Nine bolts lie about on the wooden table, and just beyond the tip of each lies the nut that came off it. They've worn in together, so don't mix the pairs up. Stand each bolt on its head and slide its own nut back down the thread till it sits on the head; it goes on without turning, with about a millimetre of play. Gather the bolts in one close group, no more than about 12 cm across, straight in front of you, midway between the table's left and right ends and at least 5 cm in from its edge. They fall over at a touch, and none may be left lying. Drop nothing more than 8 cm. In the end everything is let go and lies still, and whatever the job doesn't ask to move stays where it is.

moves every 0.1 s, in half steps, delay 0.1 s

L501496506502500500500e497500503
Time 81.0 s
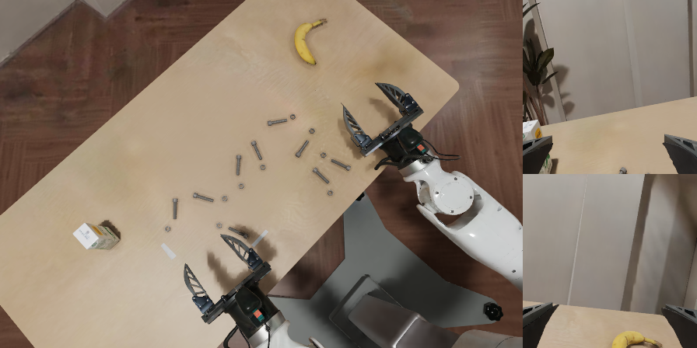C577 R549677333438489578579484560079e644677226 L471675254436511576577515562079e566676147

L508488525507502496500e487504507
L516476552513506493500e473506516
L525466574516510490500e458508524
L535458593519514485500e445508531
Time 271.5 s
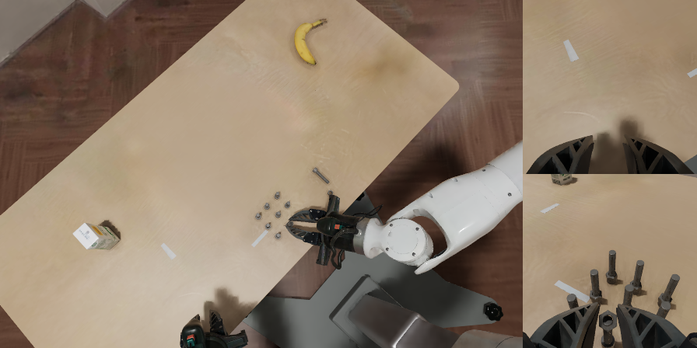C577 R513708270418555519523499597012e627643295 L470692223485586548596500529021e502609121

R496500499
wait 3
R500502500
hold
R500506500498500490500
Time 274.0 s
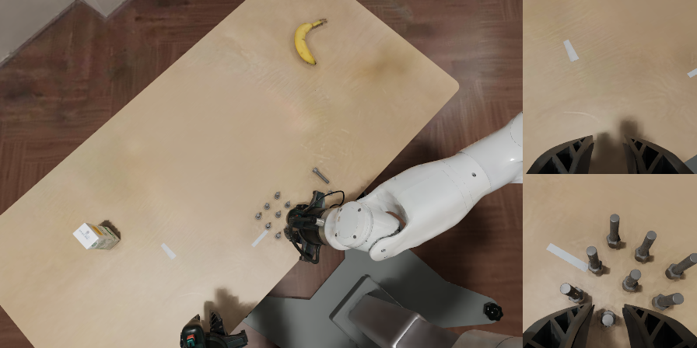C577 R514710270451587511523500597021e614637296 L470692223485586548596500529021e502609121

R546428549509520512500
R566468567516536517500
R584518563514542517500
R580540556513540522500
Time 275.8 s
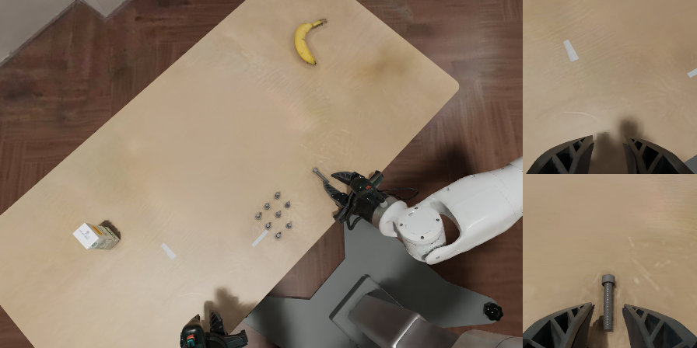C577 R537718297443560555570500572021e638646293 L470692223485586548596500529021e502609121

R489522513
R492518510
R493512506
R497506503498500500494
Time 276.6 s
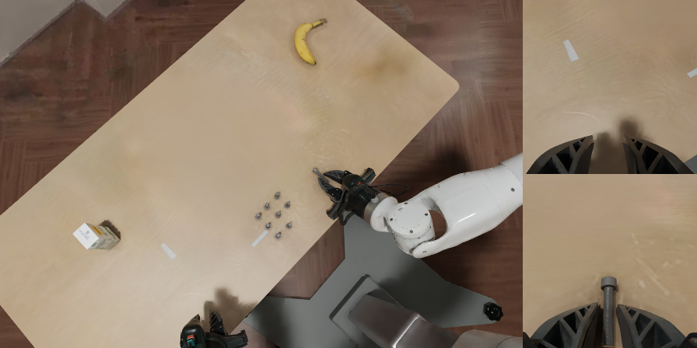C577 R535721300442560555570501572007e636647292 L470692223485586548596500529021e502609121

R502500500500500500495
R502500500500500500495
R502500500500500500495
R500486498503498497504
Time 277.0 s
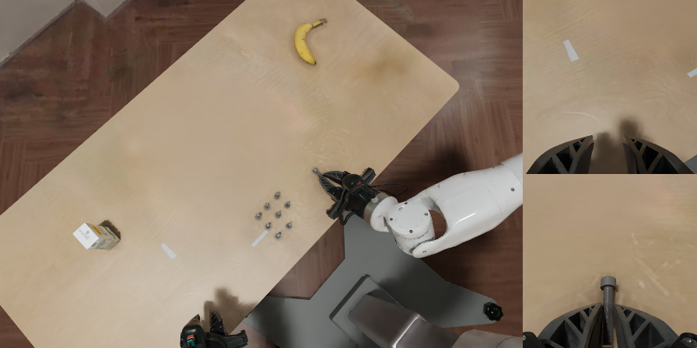C577 R535721300442560555570501572006e636647293 L470692223485586548596500529021e502609121

R500474498505496495500
R492460492520474479500
R492458490532456462500
R485458487543444454500
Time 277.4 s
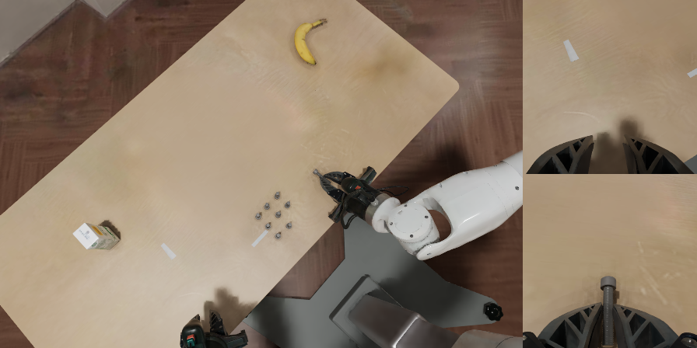C577 R535717297443563553555481581007e634643295 L470692223485586548596500529021e502609121

R481462488547438453500
R478470482547434453500
R478472482549434452500
R477474481549432454500
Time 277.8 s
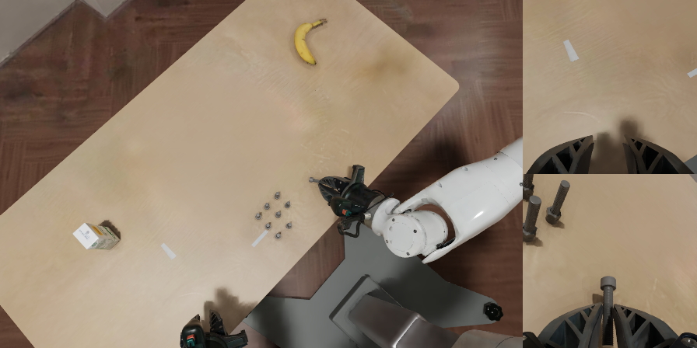C577 R532712294444567548501442581007e626633299 L470692223485586548596500529021e502609121

R475476479548430457500
R476478483548430457500
R476478483550430458500
R474476483552428460500
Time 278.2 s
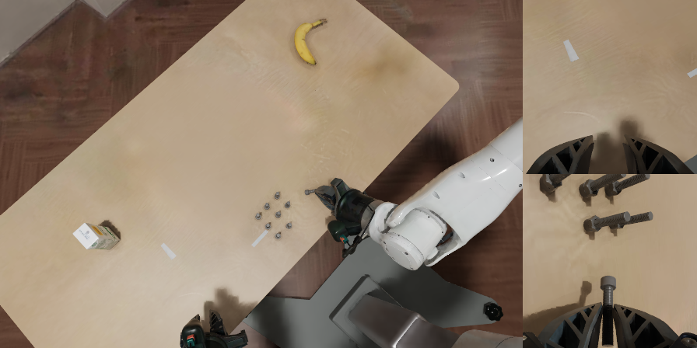C577 R529711289444571543451430552007e614621301 L470692223485586548596500529021e502609121

R474478483551426460500e371362455
R474478485551424462500e367360427
R472476486555422463500
R476484483553422463500
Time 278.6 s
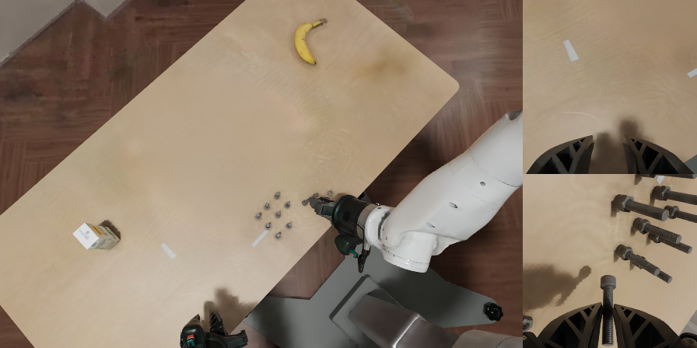C577 R525709284444574537418445486007e589596288 L470692223485586548596500529021e502609121

R475490481551422464500
R476492485550424466500
R478496482548426469500
R480504484541438474500
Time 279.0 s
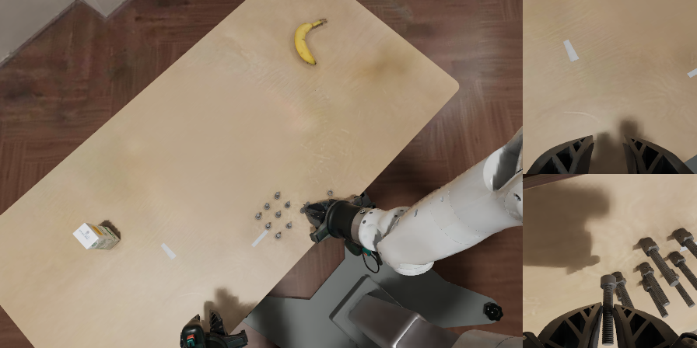C577 R522709279444577531432479430007e573585268 L470692223485586548596500529021e502609121

R482512485534448480500e475506450
R488518490518472490500e494518501
R495524497
R499516496
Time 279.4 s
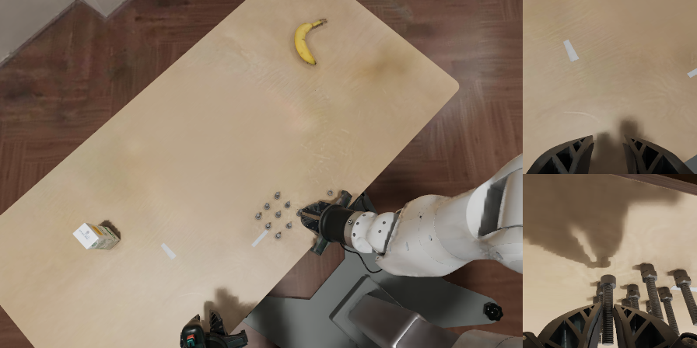C577 R519712277444578530449496414007e569585260 L470692223485586548596500529021e502609121

R500506500e503508512
Re504502509
hold
hold
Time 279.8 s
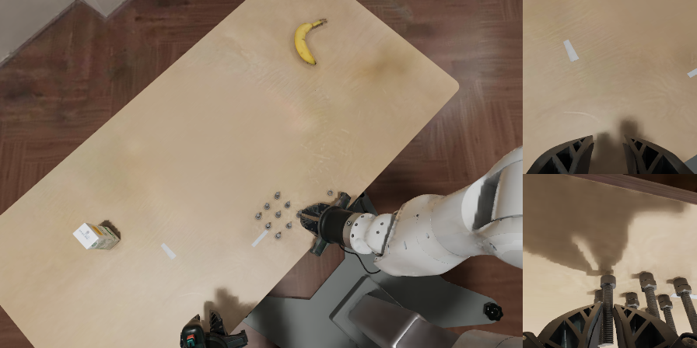C577 R519713276444578529449496414007e569587261 L470692223485586548596500529021e502609121

hold
R498502500502498502500
R498506500
R500510498504496501500e505514521
R500508500e508516529
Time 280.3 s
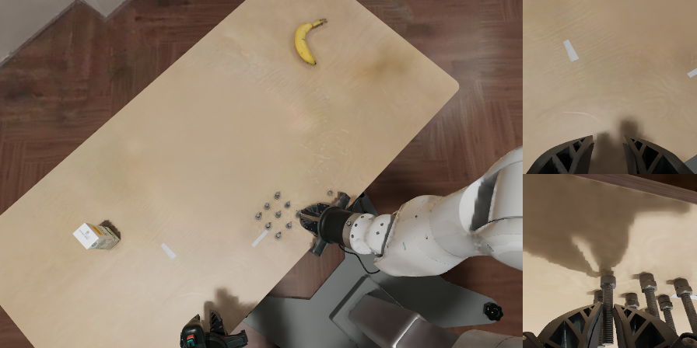C577 R518714276443576530451498413007e569588262 L470692223485586548596500529021e502609121

R504508499500500500514
R502504500500500500514
R500500500500500500511e507504515
Re507502515
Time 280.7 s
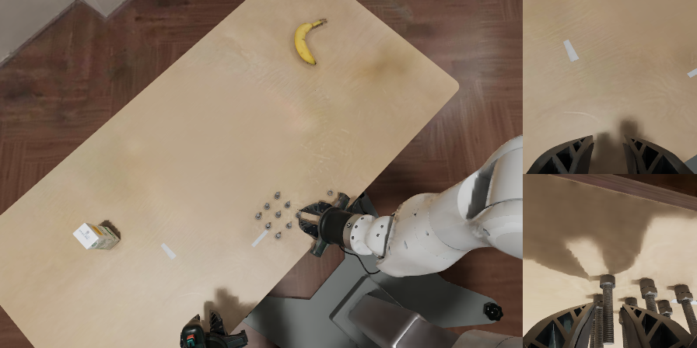C577 R519715276443576530451498413020e570589265 L470692223485586548596500529021e502609121

hold
hold
hold
R502486500
R502470500
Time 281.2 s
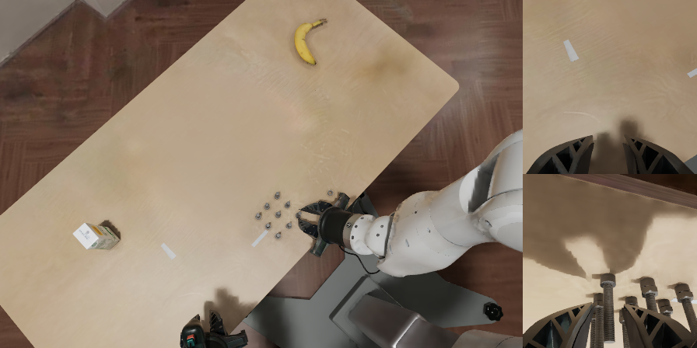C577 R519714276443576530451497413020e571589267 L470692223485586548596500529021e502609121

R510444510491512504500
R522428518481526508500e560444556
R525444521465552516500e583476594
R525470519450572523500
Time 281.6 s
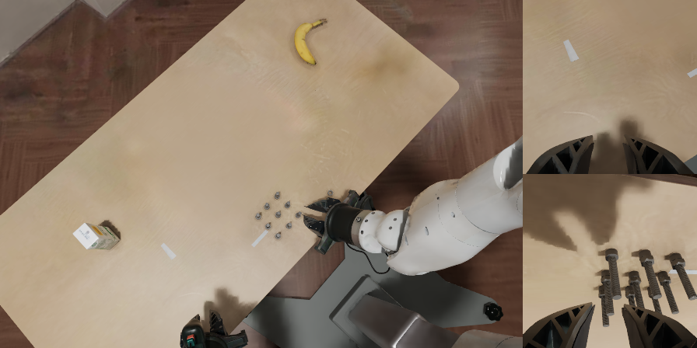C577 R522703278444577530436483425020e581584276 L470692223485586548596500529021e502609121

R528494516444580527500
R529504512442582525500
R531512510442582525500
R529512510444582525500
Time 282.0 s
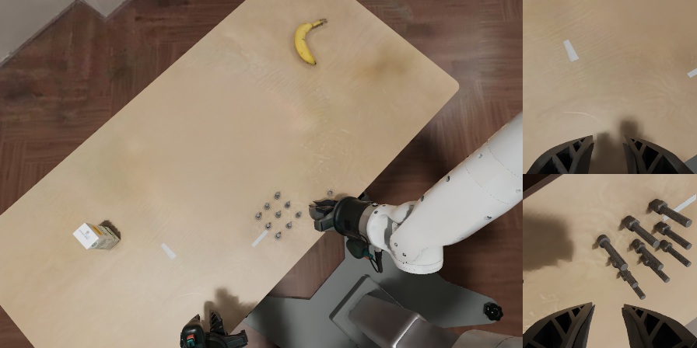C577 R527702281447579531415449484020e599594294 L470692223485586548596500529021e502609121

R531518510446584522500
R528520508446584524500
R530524508446584524500
R535528511448584522500
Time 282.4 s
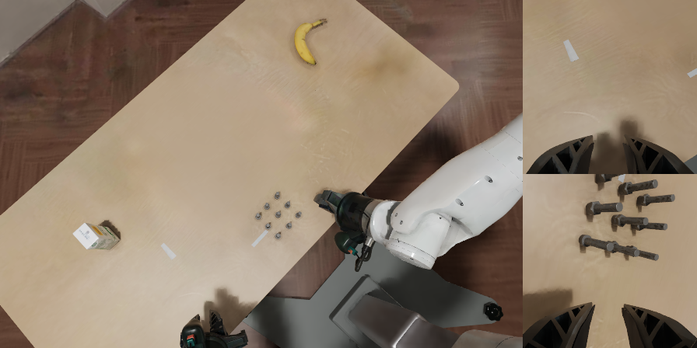C577 R531703284450581531437441551020e618616302 L470692223485586548596500529021e502609121

R533528509450584523500
R531528510452584523500
R534536505449586522500e550574475
R531534503450586523500e534548478
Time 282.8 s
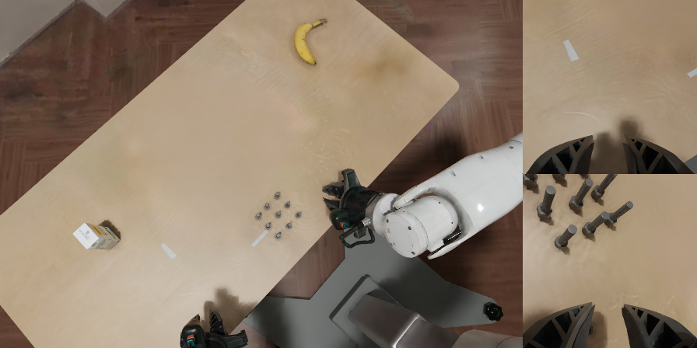C577 R536708286455583531493462592020e631635299 L470692223485586548596500529021e502609121

R525526509458582522500
R523528511458582522500
R518530506465568518500
R516530507472556514500
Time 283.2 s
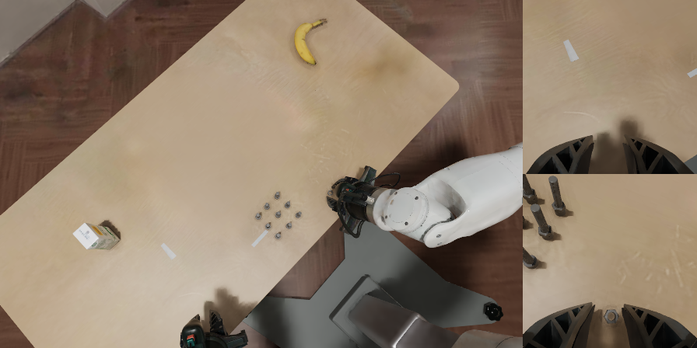C577 R539712288458585532550492586020e636642295 L470692223485586548596500529021e502609121

R509528504483532508500
R505528503492512502500
R500516500
R500504498
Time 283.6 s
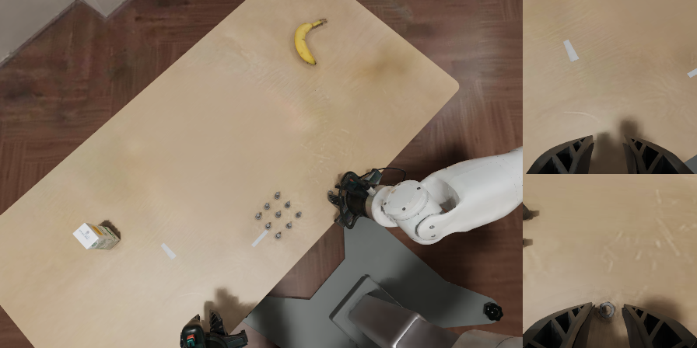C577 R540717290460586531562500578020e638645293 L470692223485586548596500529021e502609121

hold
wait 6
R496510501500506500500
R495518503500510500500
R495524503500510500500
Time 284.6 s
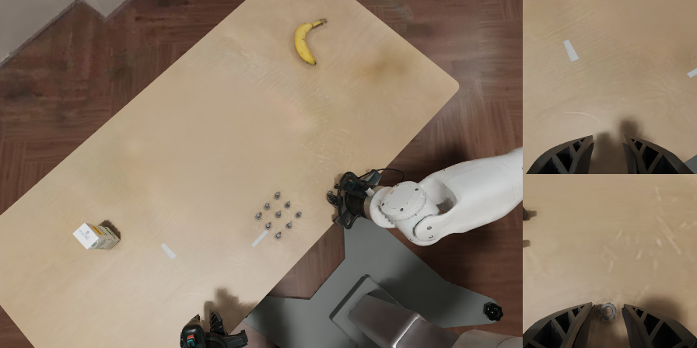C577 R540718289461586532565501576020e637647293 L470692223485586548596500529021e502609121

R495524505500510500500
R499520504500508500500
R498514502502506500500
R500508502502504498494
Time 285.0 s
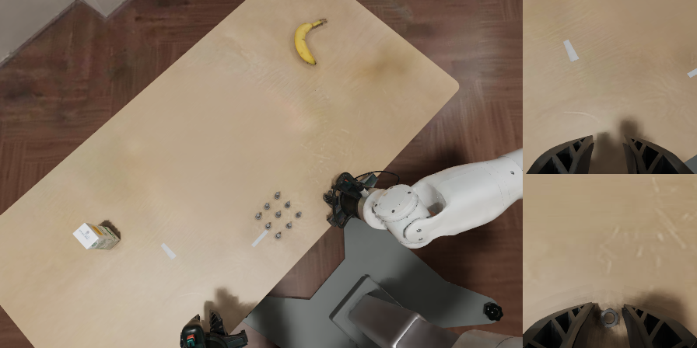C577 R539721290462586535569501572020e635649291 L470692223485586548596500529021e502609121

R500504500500502498494
R500502502500500500490
R501502504500500500491
R501502504500500500492
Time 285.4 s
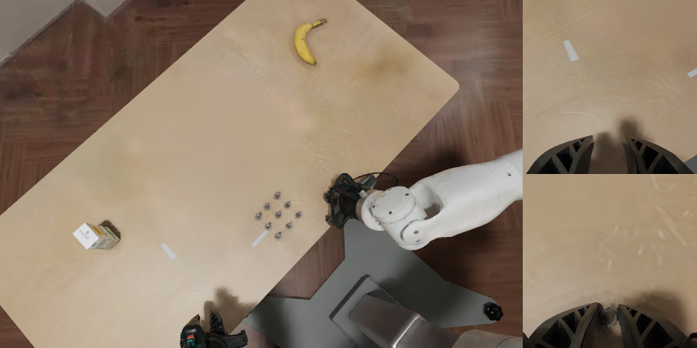C577 R538722290463586535570501572013e634649291 L470692223485586548596500529021e502609121

R503502503500500500493
R503502503500500500495
R503502503502500500504
hold
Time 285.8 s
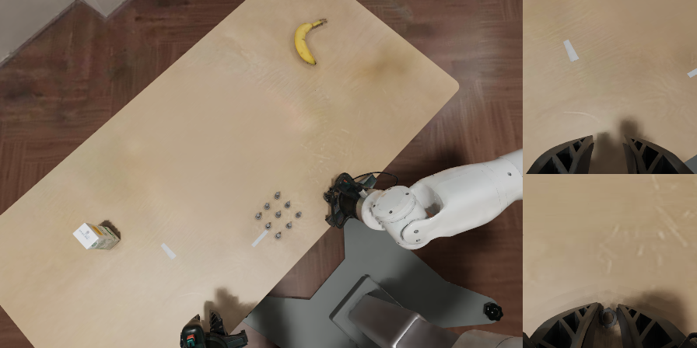C577 R538722290463586535570501572012e634649291 L470692223485586548596500529021e502609121

hold
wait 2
R500488498500496502500
R497474497501494504500
R482456485503480514500
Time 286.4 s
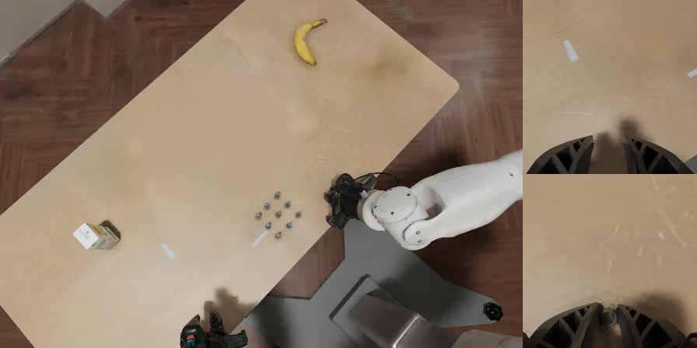C577 R539720289461585535568501573013e636648292 L470692223485586548596500529021e502609121

R468446476507466523500
R464450465512460528500
R460456460515460529500
R462466457517462529500
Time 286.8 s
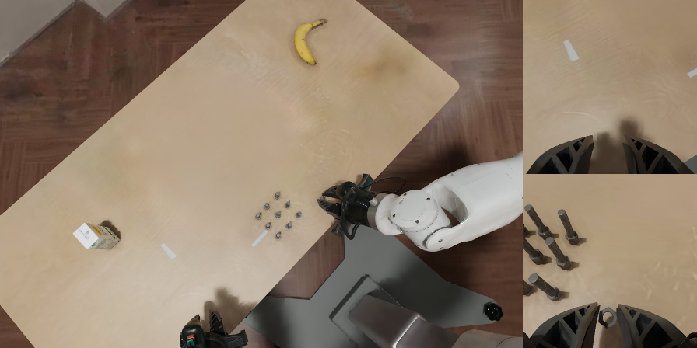C577 R530710282437573527545506589013e640645293 L470692223485586548596500529021e502609121

R463474463519466529500
R471488472515474523500
R477496479512480518500
R486506491508488510500
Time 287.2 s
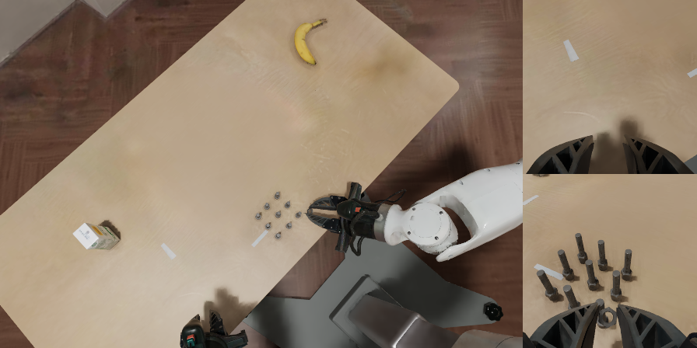C577 R523706276420557520525502597013e642644293 L470692223485586548596500529021e502609121

R489510496505494505500
R494506499
hold
hold
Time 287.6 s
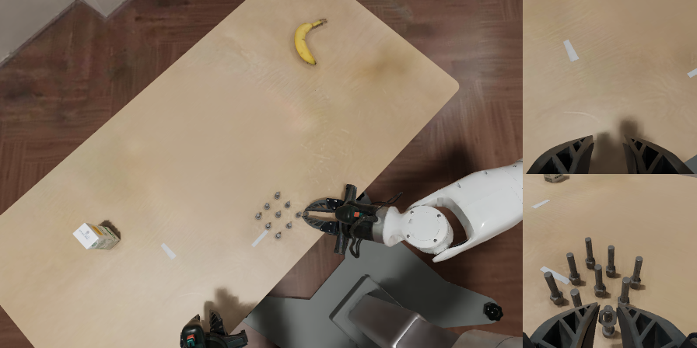C577 R522707275419555519523500597013e642645293 L470692223485586548596500529021e502609121

hold
R496502501
R495506503
R493506504
R492506502
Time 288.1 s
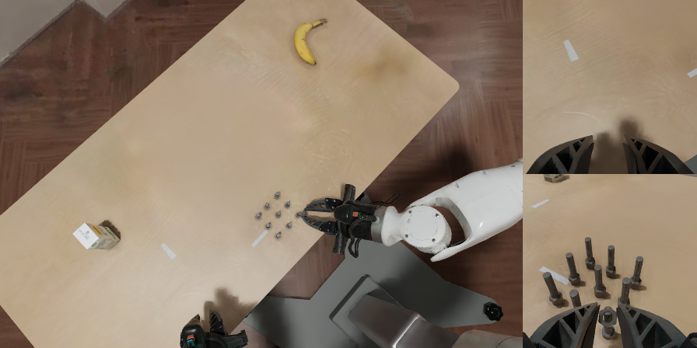C577 R521708276419555519523500597013e641645293 L470692223485586548596500529021e502609121

R492504502
R494502501
R495502503
R494500501
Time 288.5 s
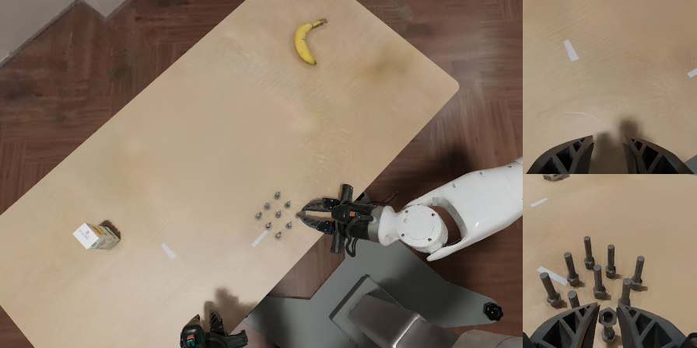C577 R520709276419555519523500597013e640646293 L470692223485586548596500529021e502609121

R495500503
R493500504
R493500504
R494500501
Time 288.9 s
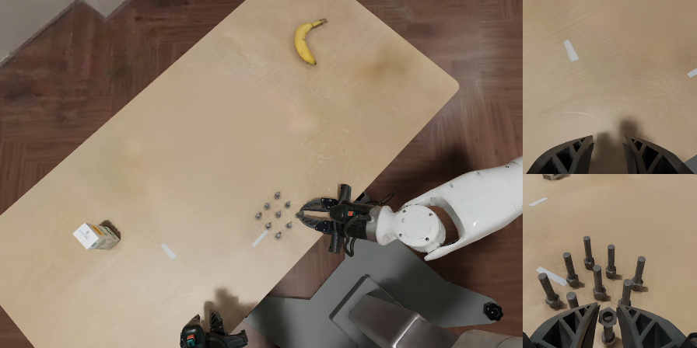C577 R519709276419555519523500597013e639646293 L470692223485586548596500529021e502609121

R497498503
R497498503
R497498503
hold
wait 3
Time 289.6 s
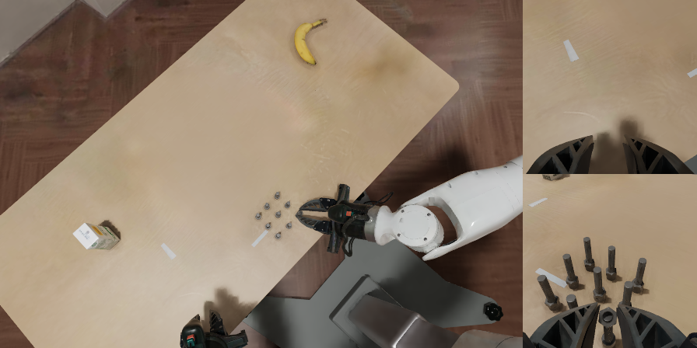C577 R519709276419555519523500597013e639646293 L470692223485586548596500529021e502609121

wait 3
R500502500
R500504500
R502504500498500492500
R502504500496500482500
R500504500493500471500
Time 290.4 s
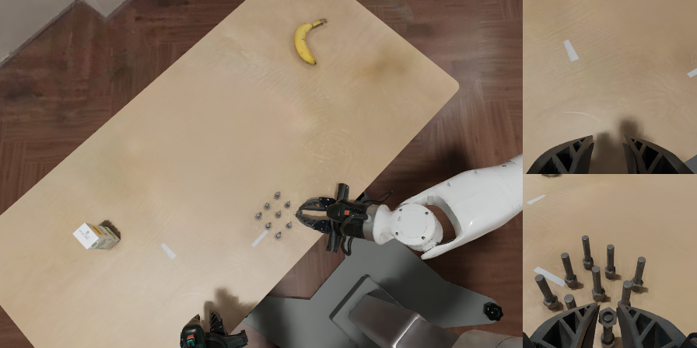C577 R519710276422560518523500597013e636646293 L470692223485586548596500529021e502609121

R500506498492500463500
R500510498491498461500
R498514498491498461500
R498522500493500469500
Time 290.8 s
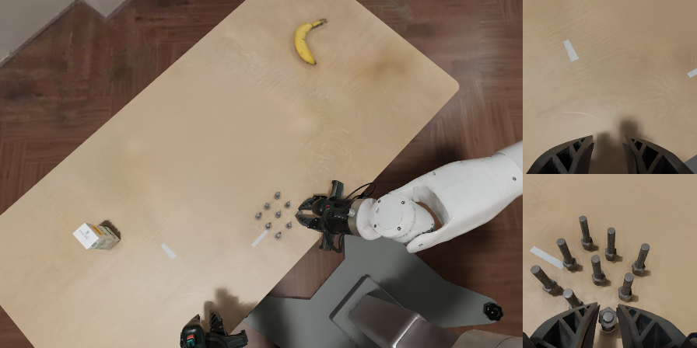C577 R520712276442580513522500597013e629645294 L470692223485586548596500529021e502609121

R494524501497500478500
R496516501499500488514
R496508501500500498509
R500504500500500500505
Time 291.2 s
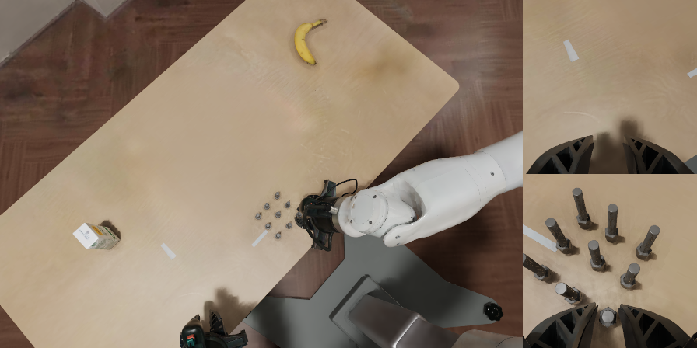C577 R519715276450586511522500597022e623645294 L470692223485586548596500529021e502609121

R502504502
R502504502
R502504500
R502502500
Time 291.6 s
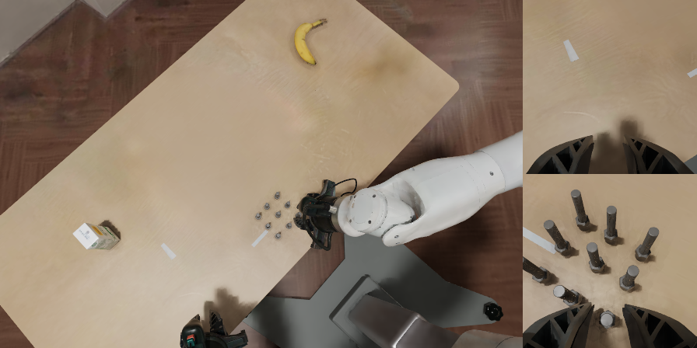C577 R519715276450586512523500597022e623644294 L470692223485586548596500529021e502609121

R504502499
R504502499
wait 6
R503486497
R507470496
R532440489
R559420481
R580418472
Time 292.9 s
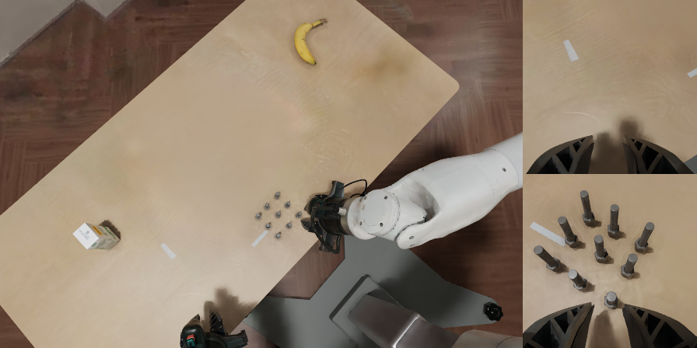C577 R526706273451586512523500597022e628642295 L470692223485586548596500529021e502609121

R588426470
R567452477
R544472486
R519488494
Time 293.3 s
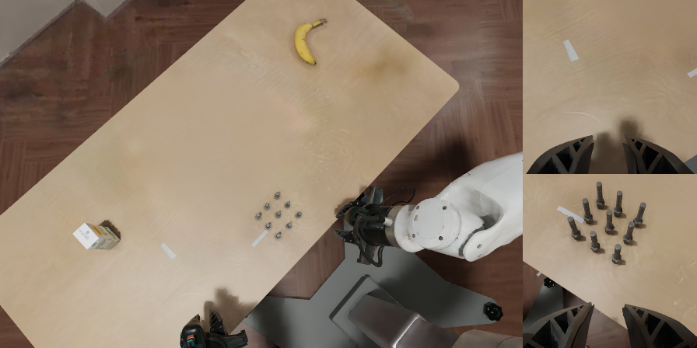C577 R539696268450586512522500598022e638638297 L470692223485586548596500529021e502609121

R506496499
hold
Re497492505
Re497492505
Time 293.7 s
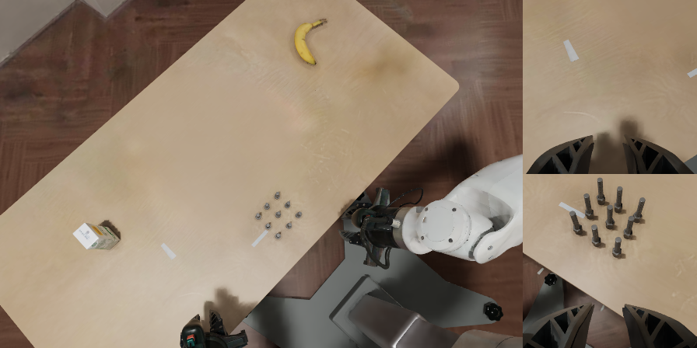C577 R541695268450586512522500597022e640637298 L470692223485586548596500529021e502609121

R497496503
R496496501
hold
hold
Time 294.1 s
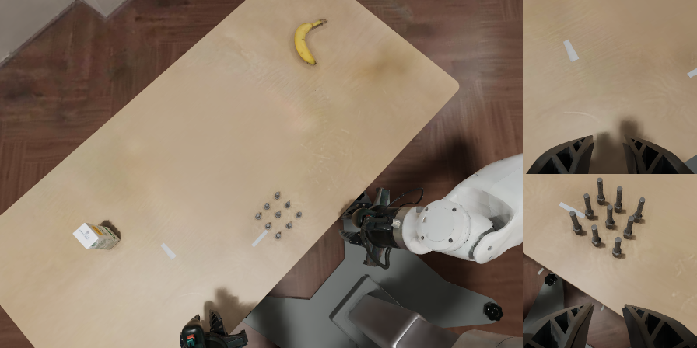C577 R540695268450586512522500597022e640636298 L470692223485586548596500529021e502609121

hold
hold
hold
hold
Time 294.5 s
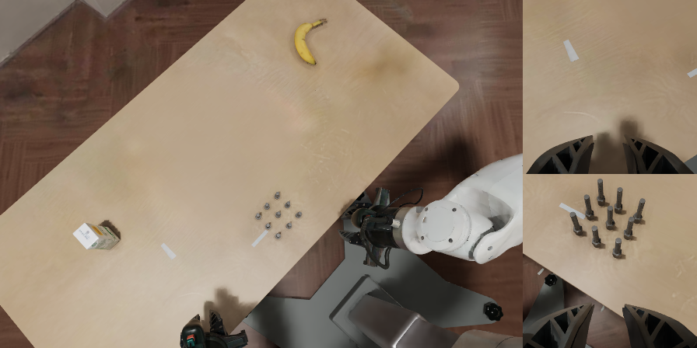C577 R540695268450586512522500597022e639636298 L470692223485586548596500529021e502609121

hold
hold
hold
hold
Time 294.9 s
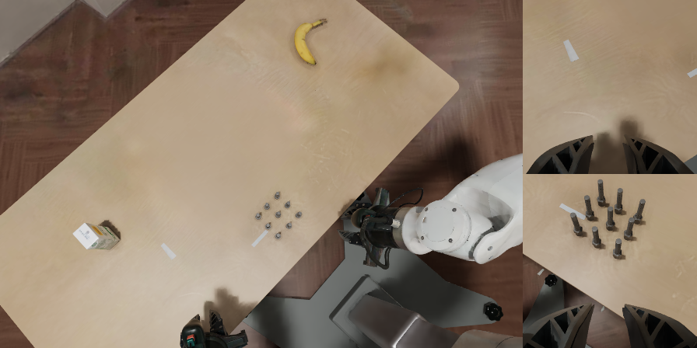C577 R540695268450586512522500597022e639636298 L470692223485586548596500529021e502609121

hold
hold
hold
hold
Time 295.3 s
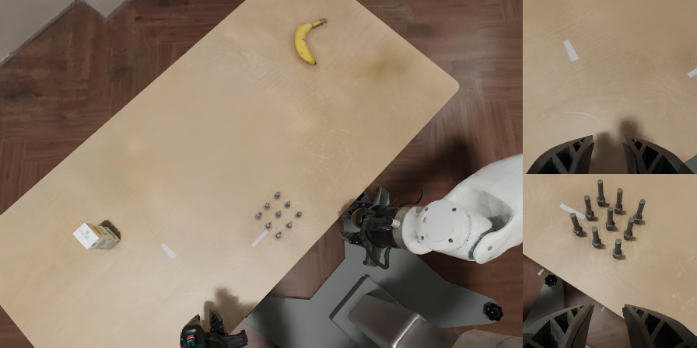C577 R540695268450586512522500597022e639636298 L470692223485586548596500529021e502609121

done
